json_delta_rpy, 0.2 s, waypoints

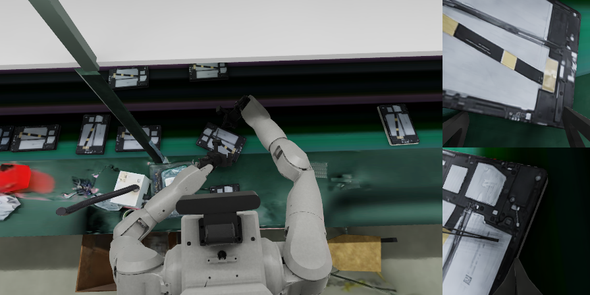R 696 -49 24, -19 59 -78, 94 -12 -31, 0. L 516 -38 28, 47 -43 -77, -27 -90 34, 88. Camera 54 -10 1296, 38 -1 -93, -7 -100 -2

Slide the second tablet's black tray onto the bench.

{"right": {"position": {"x": -2.2, "y": 1.1, "z": -0.1}, "rotation": {"roll": -0.1, "pitch": 0.5, "yaw": 0.2}}, "left": {"position": {"x": 1.2, "y": 1.4, "z": 2.1}, "rotation": {"roll": 0.7, "pitch": -0.9, "yaw": 0.9}}}
